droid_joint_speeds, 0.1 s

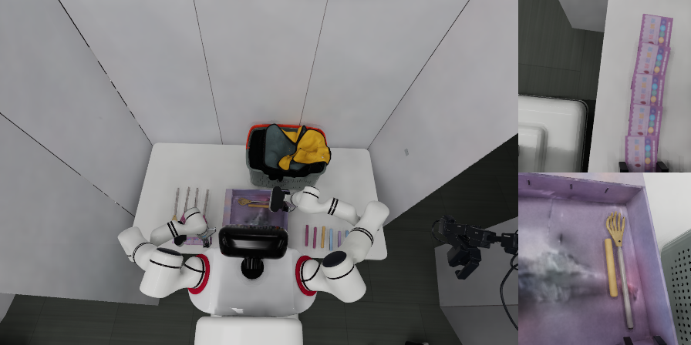R joints 45 84 -132 -105 -130 -70 164, 357 -117 115, 30 22 -93, 95 -10 29, 25. L joints -20 -93 135 106 140 85 26, 198 221 12, 0 1 -100, 99 12 0, 32. Camera -104 -16 1292, 46 1 -89, 2 -100 0

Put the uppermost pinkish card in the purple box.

[-0.33, 0.06, 0.23, -0.20, 0.04, -0.47, 0.98, 0.60, 0.00, 0.04, -0.06, 0.00, -0.08, -0.05, 0.07, 0.65]
